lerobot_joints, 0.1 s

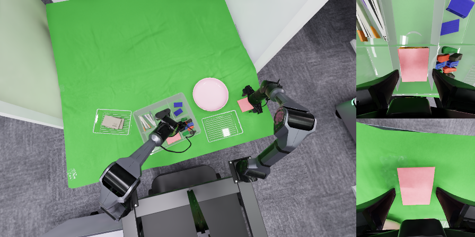R joints -26 119 -68 -1 44 58, 322 -467 14, 1 0 -100, -100 -10 -1, 95. L joints -48 120 -81 0 55 -61, 263 4 57, 1 0 -100, 17 -98 0, 79. Camera 142 -2 884, 22 -6 -97, -24 -97 0
{"right_j1.pos": -25.9, "right_j2.pos": 118.7, "right_j3.pos": -68.2, "right_j4.pos": -1.0, "right_j5.pos": 44.3, "right_j6.pos": 58.1, "right_grip.pos": 95, "left_j1.pos": -47.8, "left_j2.pos": 119.5, "left_j3.pos": -81.0, "left_j4.pos": 0.1, "left_j5.pos": 55.1, "left_j6.pos": -60.7, "left_grip.pos": 79}

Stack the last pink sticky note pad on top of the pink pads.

{"right_j1.pos": -25.9, "right_j2.pos": 119.9, "right_j3.pos": -68.0, "right_j4.pos": -1.3, "right_j5.pos": 43.3, "right_j6.pos": 58.5, "right_grip.pos": 95, "left_j1.pos": -47.8, "left_j2.pos": 119.5, "left_j3.pos": -81.1, "left_j4.pos": 0.1, "left_j5.pos": 55.1, "left_j6.pos": -60.7, "left_grip.pos": 79}
